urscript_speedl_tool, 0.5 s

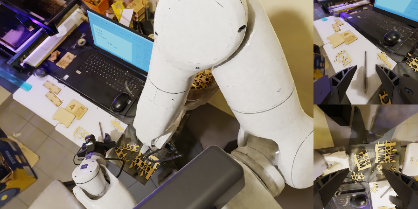R -11 719 97, -1 100 0, -64 -1 -77, 89. L -251 784 108, -19 76 61, 95 0 30, 61. Camera 848, 0 95 32, 100 0 0

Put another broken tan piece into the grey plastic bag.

speedl(in_tool([0.018, -0.015, 0.098, 0.01, 0.00, -0.12]), a=5) # right
rq_move(1) # right
speedl(in_tool([0.000, 0.000, 0.000, 0.00, 0.00, 0.00]), a=5) # left
rq_move(86) # left
